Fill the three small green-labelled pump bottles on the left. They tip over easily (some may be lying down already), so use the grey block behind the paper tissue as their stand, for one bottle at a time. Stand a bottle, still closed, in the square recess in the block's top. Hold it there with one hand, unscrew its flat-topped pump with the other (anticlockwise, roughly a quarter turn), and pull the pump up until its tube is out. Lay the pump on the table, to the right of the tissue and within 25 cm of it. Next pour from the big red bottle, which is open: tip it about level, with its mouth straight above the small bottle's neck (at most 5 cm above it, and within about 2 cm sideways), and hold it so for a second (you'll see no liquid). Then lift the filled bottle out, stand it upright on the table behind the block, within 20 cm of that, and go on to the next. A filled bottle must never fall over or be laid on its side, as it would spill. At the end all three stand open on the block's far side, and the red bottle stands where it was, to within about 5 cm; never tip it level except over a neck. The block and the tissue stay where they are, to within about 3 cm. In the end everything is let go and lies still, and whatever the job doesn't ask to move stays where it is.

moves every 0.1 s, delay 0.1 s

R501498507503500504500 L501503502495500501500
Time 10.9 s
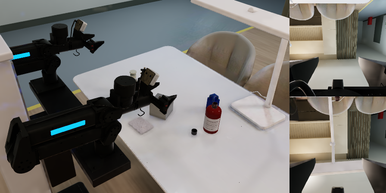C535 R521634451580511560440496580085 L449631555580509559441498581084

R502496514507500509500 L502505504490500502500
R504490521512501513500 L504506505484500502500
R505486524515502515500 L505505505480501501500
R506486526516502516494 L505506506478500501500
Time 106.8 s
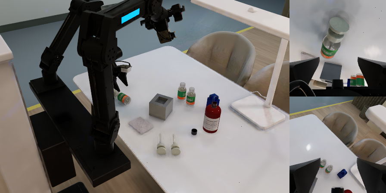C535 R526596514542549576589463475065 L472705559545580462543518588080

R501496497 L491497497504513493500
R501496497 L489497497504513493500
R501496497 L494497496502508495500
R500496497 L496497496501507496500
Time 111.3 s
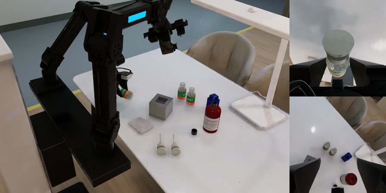C535 R529615512538569562592465482065 L475709549545579458553515584044

R505540496487500507500 L510492495491487505490
R505540495487500507500 L511491496491487505490
R505540495488500508500 L511491496492488505490
R505540494487500508500 L511491496492488505490
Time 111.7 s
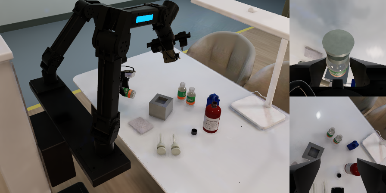C535 R531629510532580550595470486065 L478706547546578457538527588044

R505541495487501508500 L511492496491487505490
R504540494487500508500 L510492496492487505490
R504540493487500508500 L511492497492487505490
R505541493487500508500 L512491497492488505490
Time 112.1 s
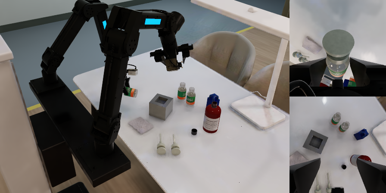C535 R533642509525590537597477490065 L481704545546577456522538590044

R504540493487501508500 L512492498492488505490
R501525494492501506500 L513490496490486506490
R499511495496500503500 L514489495488484507490
R499503497 L515488494488483508490
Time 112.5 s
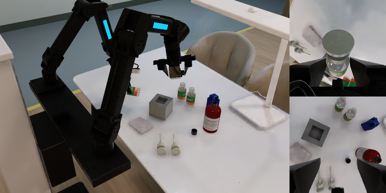C535 R535653508519595526598483491065 L485701543547576455504549587044

R499504497 L515488495488482508490
R499504497 L515488495487482508490
R498504497 L516488496487482508490
R498504497 L516488495487483509490
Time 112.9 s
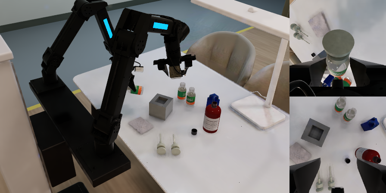C535 R535653508519595526598483492065 L489698541548574453480561577044

R499504497 L516488495488483509490
R499504497 L515488495487483509490
R499504497 L516488496487483509490
R498504497 L516487496487483509490
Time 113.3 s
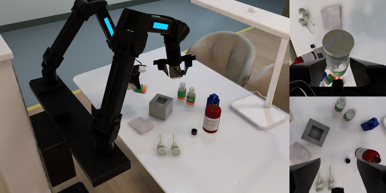C535 R535653508519595526598483492065 L494694538549573451458568560044

R498504497 L516487495488483509490
R499504498 L516488495488483509490
R499504498 L516488496487483510490
R498504498 L516488496487483510490
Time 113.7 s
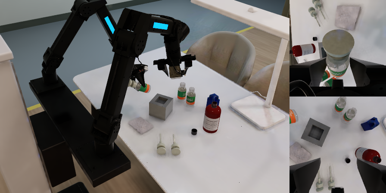C535 R535653508519595526598483492065 L499690536549571450439569538044

R498504498 L515488496487484510490
R499504498 L516488496487484510490
R499503498 L516488496488484510490
R498504498 L516488495488484510490
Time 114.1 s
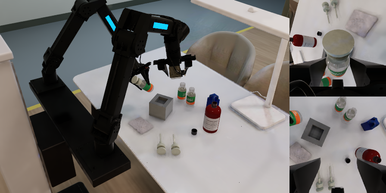C535 R535653508519595526598483492065 L503686533550569448424564513044

R499504498 L515488496487484510490
R499504498 L516489496487484510490
R499503498 L516490496487484511490
R499503498 L517493495487485511490
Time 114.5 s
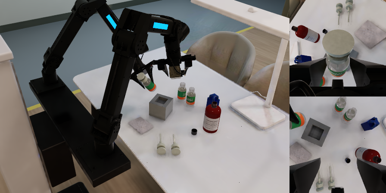C535 R535653508519595526598483492065 L508682531551567446416553488044

R499504498 L517496495487485511490
R498504499 L516500495487485512490
R498503499 L516501494487485512490
R499503498 L517502494487485512490
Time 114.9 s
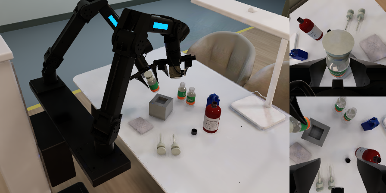C535 R535653507518595526598483492065 L513681528550566444414537465044

R499504498 L518503494487485512490
R499504498 L519502494487485512490
R499503498 L518502495487486511490
R499503498 L513501497491490507490
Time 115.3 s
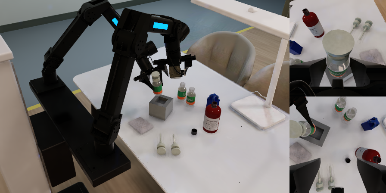C535 R535653507518595526598483492065 L519682525550564442417516446044

R499504498 L509505499495493504490
R499504499 L508507500497495503490
R498503499 L508508500497495502490
R499504498 L508508501498496502490
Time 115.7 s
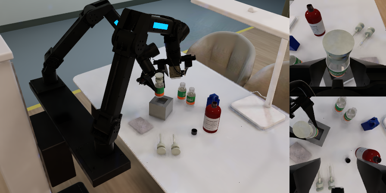C535 R535653507518595526598483492065 L521684523550563441421505439044

R499504498 L508507501498496501490
R499504498 L507507500498496502490
R499503499 L507506500498497501490
R499503499 L505504501
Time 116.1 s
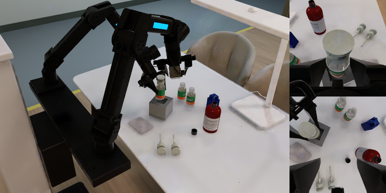C535 R535653508518595526598483492065 L522686523551562441424500435044

R498504498 L504502502
R498504498 L504500502
R499504498 L504501502
R499503498 L503501502
R499504498 L503501502
R499504498 L504500502
R499504498 L504500502
R499503498 L503501502
R499503499 L503501502
R498503499 L503501502
R499503499 L503501502
R499503498 L503501502
R499503498 L503501502
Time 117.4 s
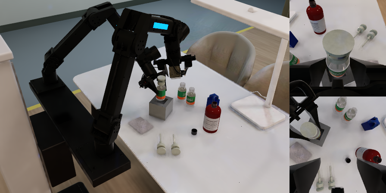C535 R535653507518595526598483492065 L523687523551562440424500435044

R499503499 L503500502
R499502499 L502500501
R499502499
R499502499
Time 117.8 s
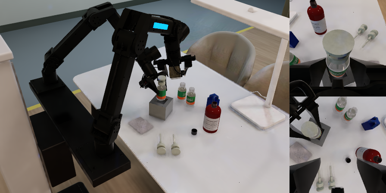C535 R535653507518595526598483492065 L523687523551562441424500435044

R499502499
R493509507496501503500 L502508501501499501490
R487516515493501505500 L503515500502499502490
R481522521490500507500 L502519500
R480522521490501507500 L501517500
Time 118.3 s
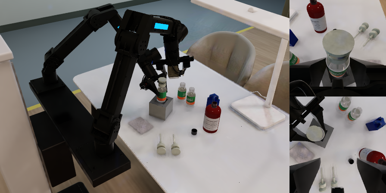C535 R532657512514597521599487494065 L524690523551563441425499434044

R483521517490501507500 L501515501
R489514509493501504500 L501510501
R490511507493501504500 L501504501
R491509508494501503500
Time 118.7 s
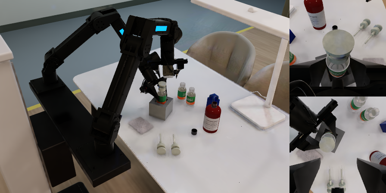C535 R527663519507599512600493495065 L524695523551563441425499434044

R489511507494501503500
R490510505494501503500
R493508504495501503500
R494508502496501502500
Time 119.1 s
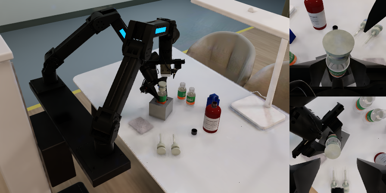C535 R524666523504600507600496495065 L524695523551563442425500434044

R494507501496501502500
R494506503496501502500
R493506503496500502500
R493506500497500502500
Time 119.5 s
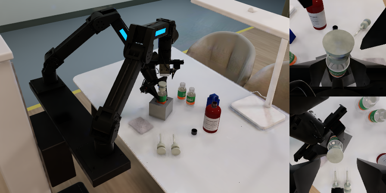C535 R523668525502600504600498494065 L524695523551563442425500434044

R495505499497500502500
R498503499
R497503497
R497502497
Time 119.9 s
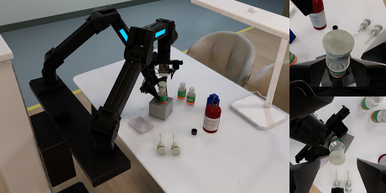C535 R522669526501600502600499495065 L524695523551563442425500434044

R498502498
R498501498
R498502498
R498502498
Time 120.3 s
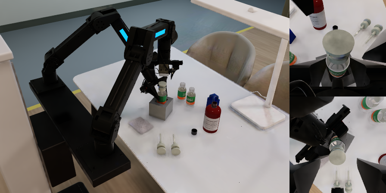C535 R522669525501600501600499495065 L524695523551563442425500434044

R498501498
R498502498
R498502498
R498502498
R498502498
R498501498
R498501499
R498501499
R498508498
R498516497 L500500499
R498526498
R500529501
